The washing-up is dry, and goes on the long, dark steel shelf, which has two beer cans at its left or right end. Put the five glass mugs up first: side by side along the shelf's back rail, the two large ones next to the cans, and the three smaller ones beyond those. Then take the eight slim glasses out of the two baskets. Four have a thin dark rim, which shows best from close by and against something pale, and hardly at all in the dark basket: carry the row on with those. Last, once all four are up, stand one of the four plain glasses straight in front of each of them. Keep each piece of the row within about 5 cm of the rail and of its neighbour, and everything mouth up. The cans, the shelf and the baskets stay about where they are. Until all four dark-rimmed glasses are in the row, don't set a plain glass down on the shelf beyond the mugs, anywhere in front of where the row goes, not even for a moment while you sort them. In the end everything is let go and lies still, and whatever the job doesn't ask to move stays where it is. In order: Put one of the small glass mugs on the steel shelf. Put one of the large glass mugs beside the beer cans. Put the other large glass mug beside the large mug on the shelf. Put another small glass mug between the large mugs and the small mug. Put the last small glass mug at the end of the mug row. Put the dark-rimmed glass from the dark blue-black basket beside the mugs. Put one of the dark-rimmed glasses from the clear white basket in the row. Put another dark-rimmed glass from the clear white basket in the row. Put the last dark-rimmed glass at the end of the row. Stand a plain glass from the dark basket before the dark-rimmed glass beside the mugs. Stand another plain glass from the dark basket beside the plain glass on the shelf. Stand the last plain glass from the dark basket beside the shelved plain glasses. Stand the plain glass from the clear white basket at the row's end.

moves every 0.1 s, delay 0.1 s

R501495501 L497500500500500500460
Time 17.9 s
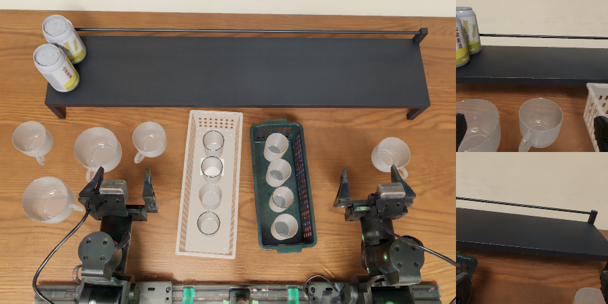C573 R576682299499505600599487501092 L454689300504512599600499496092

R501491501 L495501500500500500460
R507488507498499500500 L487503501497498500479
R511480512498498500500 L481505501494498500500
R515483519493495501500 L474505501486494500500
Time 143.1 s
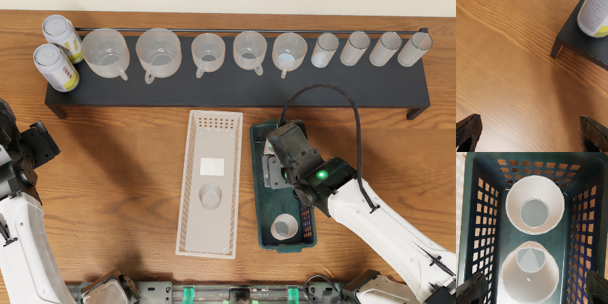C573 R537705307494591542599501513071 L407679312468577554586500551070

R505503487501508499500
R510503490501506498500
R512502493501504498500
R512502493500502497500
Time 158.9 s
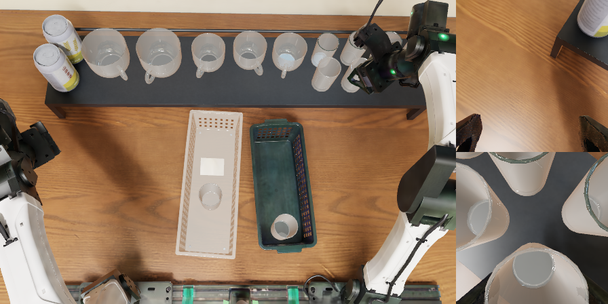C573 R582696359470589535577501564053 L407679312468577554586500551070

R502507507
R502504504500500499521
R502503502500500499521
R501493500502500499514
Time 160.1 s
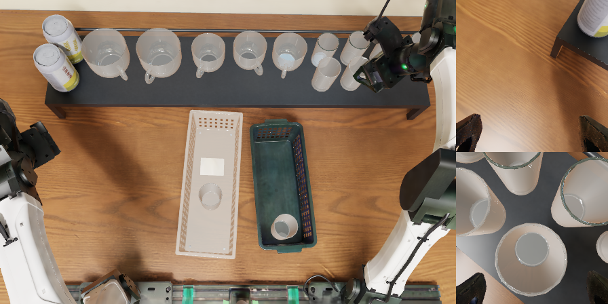C573 R585687359470588537577499564073 L407679312468577554586500551070

R485490452500503500500
R476508440497508500500
R469519432495514501500
R463524426493519501500
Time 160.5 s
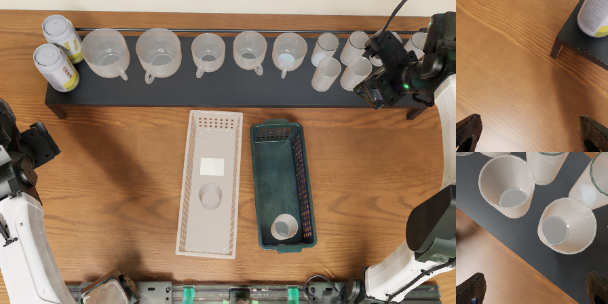C573 R580684345472586542579496561073 L407679312468577554586500551070

R464526425493523501500
R467528425493526500500
R470530425492528499500
R472528426493529499500
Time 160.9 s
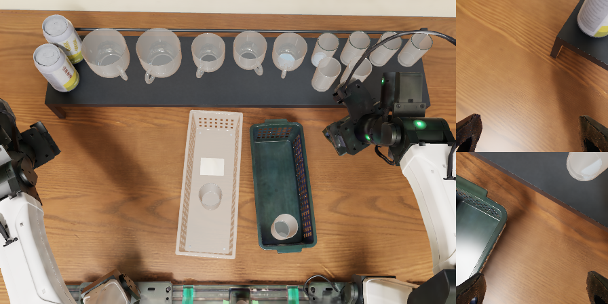C573 R564691322476588542587499550073 L407679312468577554586500551070

R475526428495531499500
R479524432496532498500
R483523437497533498500
R488523441498532497500
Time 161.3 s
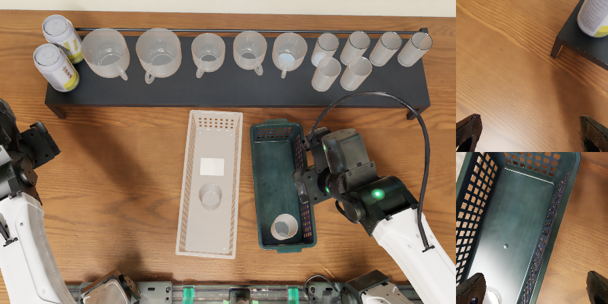C573 R548697298483590541594502535073 L407679312468577554586500551070

R492522445499530497500
R496519455501527497500
R498516463503523498500
R503513476504519498500
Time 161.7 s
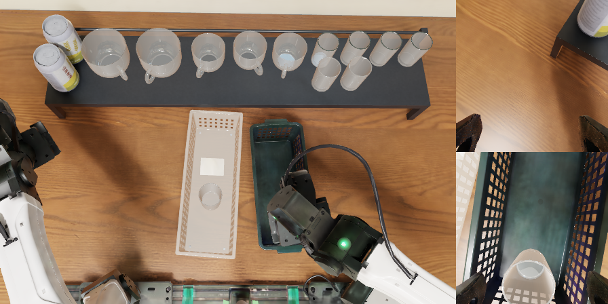C573 R538703279490592539598502520073 L407679312468577554586500551070

R508512484504516497500
R513510494504513496500
R515509499504509496500
R516508501503507495500
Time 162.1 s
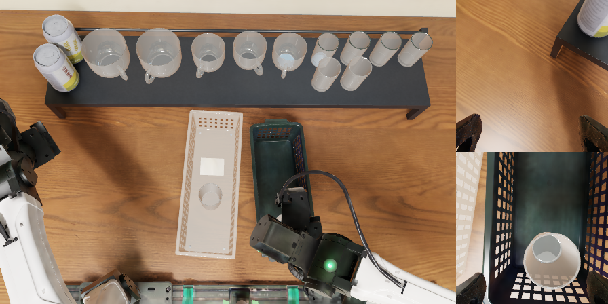C573 R535704273492591540599504510073 L407679312468577554586500551070

R516508501503504494500
R515507501503503494500
R515507501503503494500
R512505501502502496500
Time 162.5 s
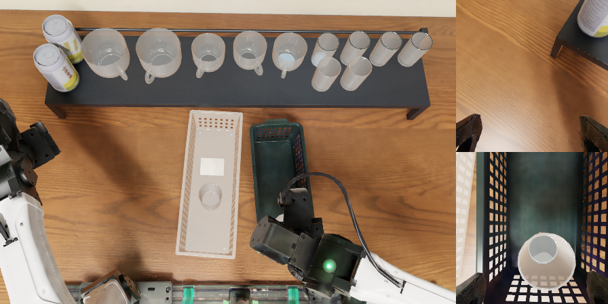C573 R536705273494591541600503507073 L407679312468577554586500551070

R507502501502501498500
R504500500
hold
hold
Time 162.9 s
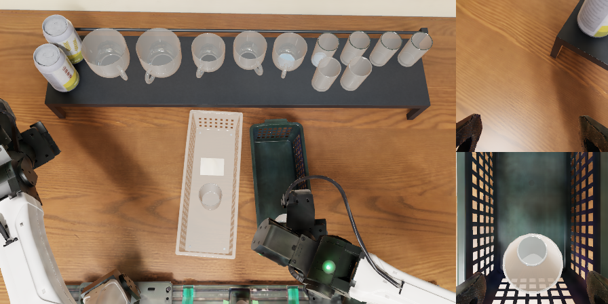C573 R539706273499590543600499506073 L407679312468577554586500551070

hold
hold
hold
R499506501
R499511503499501500500
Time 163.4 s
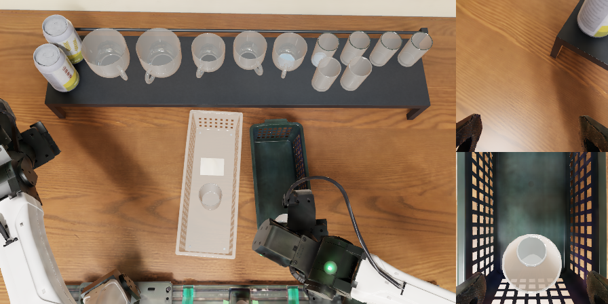C573 R540706273499590543600499506073 L407679312468577554586500551070

R499518506
R498523509499501499500
R501524509
R501522508
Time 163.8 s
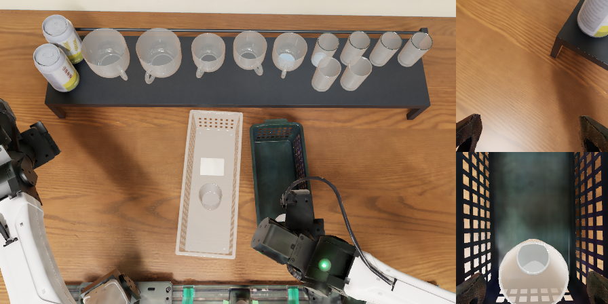C573 R539711275499590544600500504073 L407679312468577554586500551070

R500517507
R499516505
R499514505498499499488
R499513504498499499488
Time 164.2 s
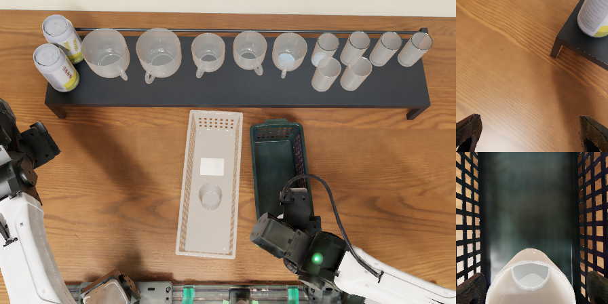C573 R540716277500590544600499504073 L407679312468577554586500551070

R499509503498499500473
R498506501498499500478
R497503500499498500488
R496502499499498501488
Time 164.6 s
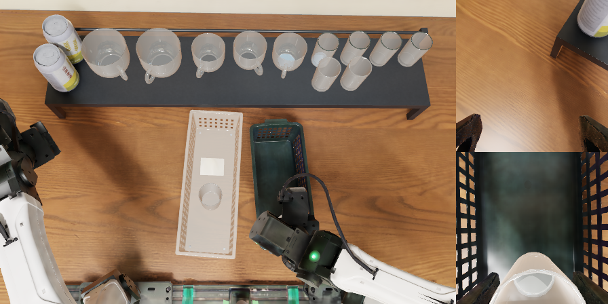C573 R540718277500590544600498504053 L407679312468577554586500551070

R494498502499498501488
R492494505
R490480507
R488466508
R486444512501498504490
R488428515502498505490
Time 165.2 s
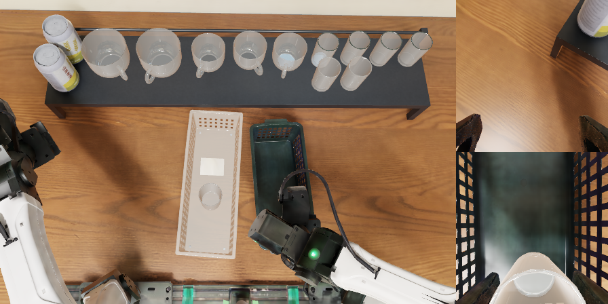C573 R540714277504591541600494505053 L407679312468577554586500551070

R496425522503498507490
R503429528503497507490
R518447537503496505490
R526460543502493504490
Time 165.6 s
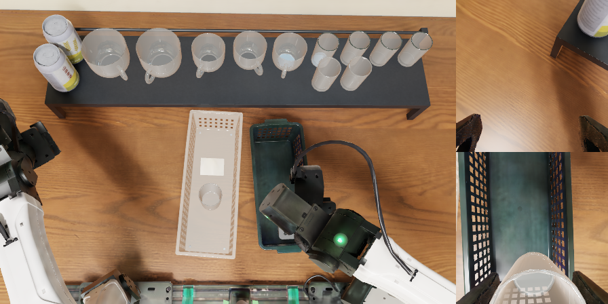C573 R543693283503591541600496502053 L407679312468577554586500551070

R537476550502490502490
R539483555502487502490
R541488558502485502490
R540491560502483502490
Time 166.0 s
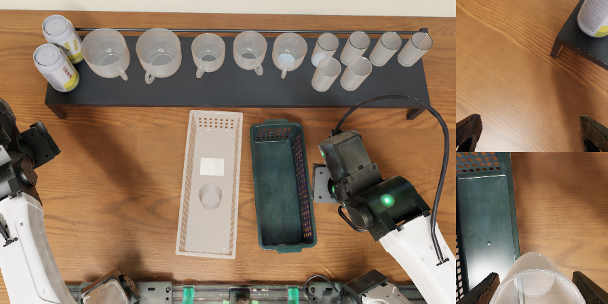C573 R558688296503591541600498497053 L407679312468577554586500551070

R540491562503482502490
R540489564504483502490
R542488566505484502490
R543488568506485502490
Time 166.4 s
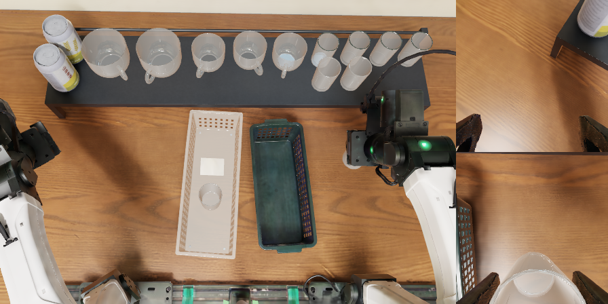C573 R579690316501593538600498503053 L407679312468577554586500551070

R543489571506486502490
R542489573507487502490
R534490573507489502490
R526492569506491502490
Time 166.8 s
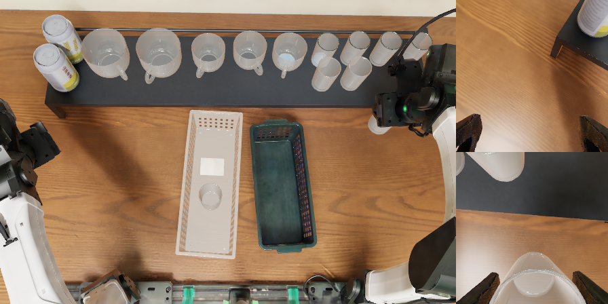C573 R595690336498592538599498510053 L407679312468577554586500551070

R513497562505492503490
R505501556505494503490
R502503541505496503490
R501503529505497502490
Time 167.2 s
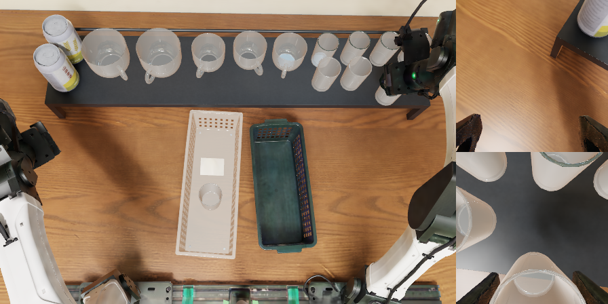C573 R601693354496592538599499514053 L407679312468577554586500551070

R500498519505497502490
R500493517506497502490
R499491516506497502490
R499491515506497502490
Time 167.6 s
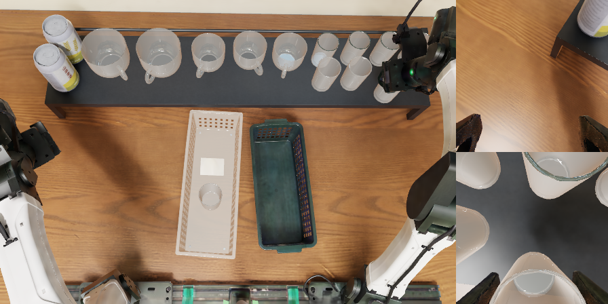C573 R601695356495593538599499514053 L407679312468577554586500551070

R499492515506497502490
R499492515506497502490
R499494511504498502490
R499497506
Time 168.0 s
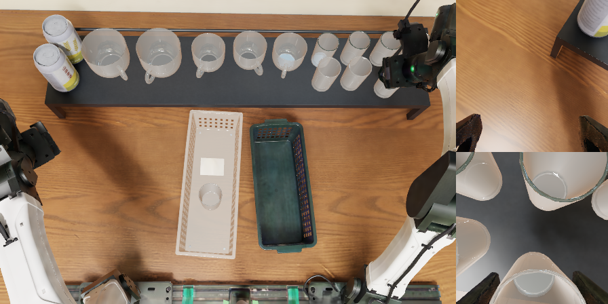C573 R601694359494591541599499516053 L407679312468577554586500551070

R500499503
hold
hold
hold
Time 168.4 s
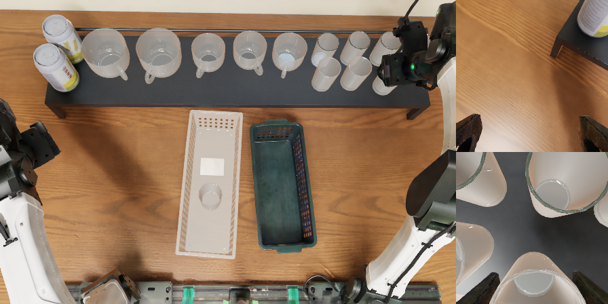C573 R601693360492591542599500517053 L407679312468577554586500551070

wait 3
R501503502
R502507505
R502511507
R503514507
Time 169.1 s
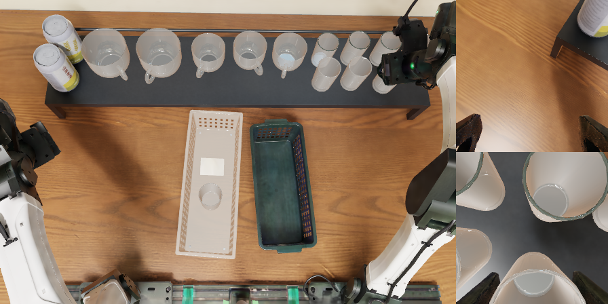C573 R601694361493590543599500517053 L407679312468577554586500551070

R503512505
R503509504
R502507501499500500522
R501506500498500500522
